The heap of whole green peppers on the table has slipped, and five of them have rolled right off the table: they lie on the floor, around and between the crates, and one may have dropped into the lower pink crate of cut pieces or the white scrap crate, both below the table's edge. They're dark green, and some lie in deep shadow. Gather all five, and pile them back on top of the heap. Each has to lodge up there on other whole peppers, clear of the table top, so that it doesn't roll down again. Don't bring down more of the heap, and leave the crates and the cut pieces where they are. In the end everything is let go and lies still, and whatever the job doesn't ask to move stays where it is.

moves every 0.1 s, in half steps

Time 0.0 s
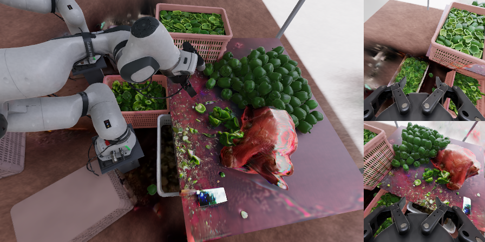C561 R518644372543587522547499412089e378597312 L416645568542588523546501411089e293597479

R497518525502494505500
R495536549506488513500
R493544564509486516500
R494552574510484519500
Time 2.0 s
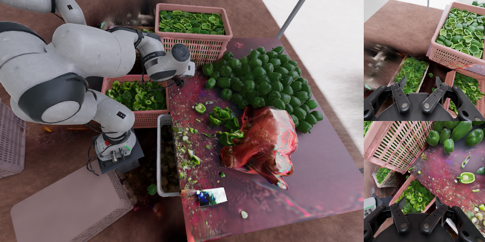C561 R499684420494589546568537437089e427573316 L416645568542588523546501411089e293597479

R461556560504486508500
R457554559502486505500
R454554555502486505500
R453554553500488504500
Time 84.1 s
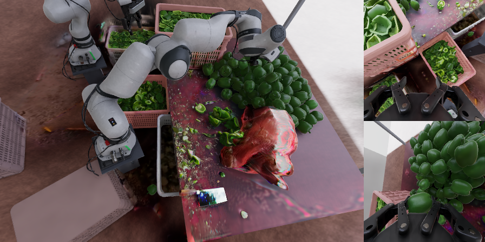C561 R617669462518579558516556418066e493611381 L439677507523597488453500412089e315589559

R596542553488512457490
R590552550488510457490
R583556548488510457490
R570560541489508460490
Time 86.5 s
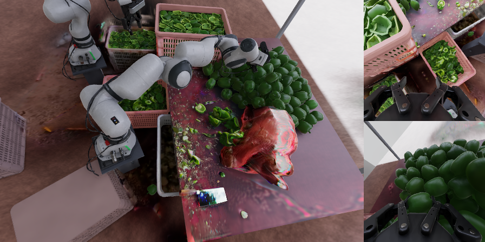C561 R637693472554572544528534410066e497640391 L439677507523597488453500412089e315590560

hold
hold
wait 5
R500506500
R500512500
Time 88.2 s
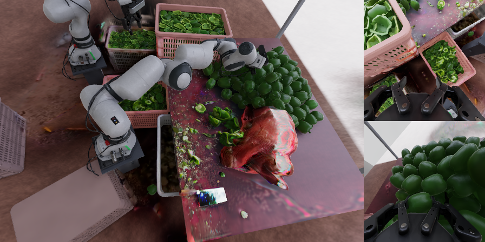C561 R637699471554572543527533410066e497643391 L439677507523597488453500412089e315590560

R500516506
R500518506
R498524506
R499530504
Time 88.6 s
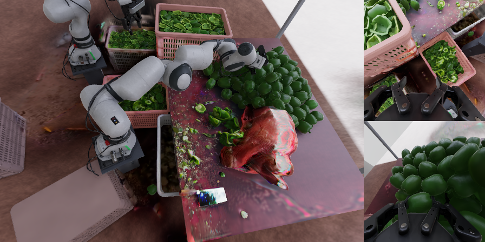C561 R638699471555572543527533410066e498644391 L439677507523597488453500412089e315590560

R497532503
R497538503
R495544502
R500500500500500500490
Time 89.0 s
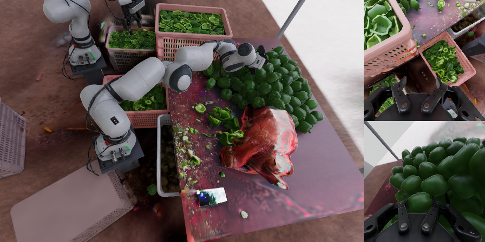C561 R638699472556571543527534410066e498646391 L439677507523597488453500412089e315590560

R500500500
hold
hold
R500500500500500500514
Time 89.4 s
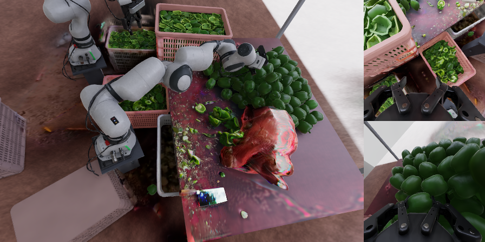C561 R638699472556571543527534410066e498646391 L439677507523597488453500412089e315590560

R500500500500500500511
R500500500500500500511
hold
R499504497
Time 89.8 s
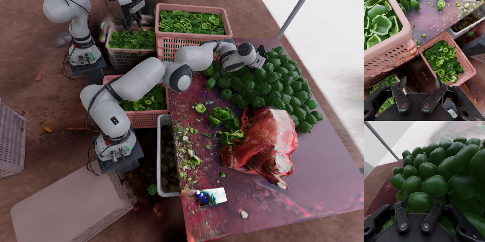C561 R638699472556571544527534410077e498646391 L439677507523597488453500412089e315590560

R499506497
R499506497
R499506497
R499504497
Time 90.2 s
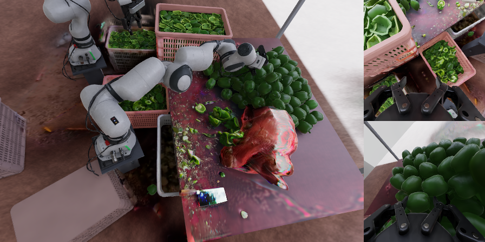C561 R638699472556571543527534410077e498646391 L439677507523597488453500412089e315590560

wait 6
R495496496
R492488493
R485476488
R478462483
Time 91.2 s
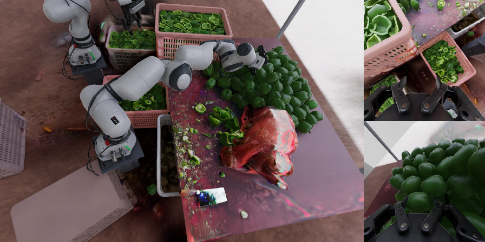C561 R638699471557570543526533410077e497643392 L439677507523597488453500412089e315590560

R459434472497496503500
R442410466499492504500
R412396461496488505512
R387390460495484507512
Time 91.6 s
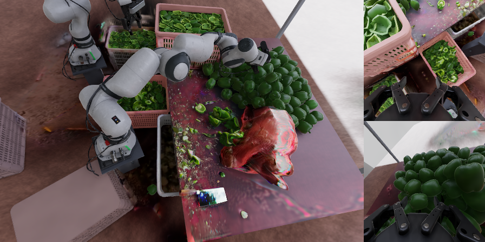C561 R636687466558570542528531409085e492628393 L439677507523597488453500412089e315590560

R368410464493480508509
R361430468493478508500
R364450471493478508500
R365466473491478507500
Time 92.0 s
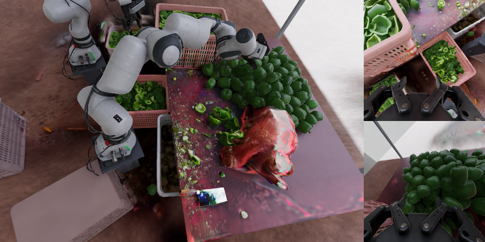C561 R621677462553573543534528410089e482607390 L439677507523597488453500412089e315590560

R367474474492476505500
R372476476490474505500e434396443
R372480478490474505500
R374482479490472505500
